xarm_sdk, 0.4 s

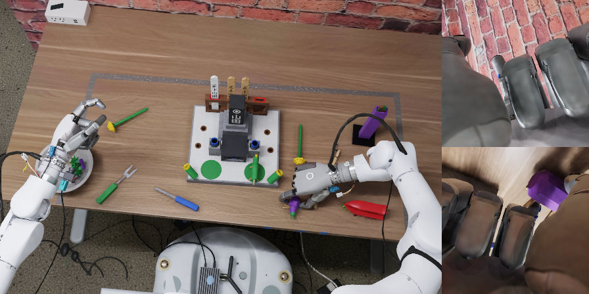R 390 -191 19, -22 21 -95, -22 -96 -16, 38, tips -27 -140 241, -23 -185 241, -2 -142 143, 18 -144 136, 36 -150 126. L 482 333 321, 37 -91 18, 89 29 -34, 30, tips -47 143 232, -45 180 232, -14 143 136, 7 145 130, 26 151 122. Camera -9 -10 1352, 38 4 -92, 10 -100 0
right.set_servo_cartesian([389.7, -190.7, 18.7, -170.6, 15.0, -10.5])
right.set_gripper_position(341)
right.move_thumb(-26.7, -139.7, 240.8)
right.move_index(-23.2, -185.1, 240.6)
right.move_middle(-2.1, -142.3, 142.7)
right.move_ring(17.9, -144.3, 136.4)
right.move_little(35.9, -150.5, 125.5)
left.set_servo_cartesian([481.7, 332.9, 321.0, -62.2, 67.1, -132.2])
left.set_gripper_position(270)
left.move_thumb(-46.7, 143.5, 231.5)
left.move_index(-45.1, 180.2, 231.6)
left.move_middle(-13.5, 143.0, 135.7)
left.move_ring(6.9, 145.1, 130.5)
left.move_little(25.6, 151.5, 121.6)

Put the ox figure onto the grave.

right.set_servo_cartesian([389.0, -192.6, 13.2, -170.6, 15.1, -10.1])
right.set_gripper_position(301)
right.move_thumb(-26.3, -140.6, 240.5)
right.move_index(-23.2, -184.9, 240.6)
right.move_middle(-2.1, -142.2, 142.8)
right.move_ring(17.8, -144.4, 136.3)
left.set_servo_cartesian([481.9, 332.9, 321.1, -62.2, 67.1, -132.2])
left.set_gripper_position(287)
left.move_thumb(-46.6, 143.6, 231.5)
left.move_index(-45.0, 179.9, 231.5)
left.move_middle(-13.6, 143.0, 135.7)
left.move_little(25.6, 151.6, 121.5)
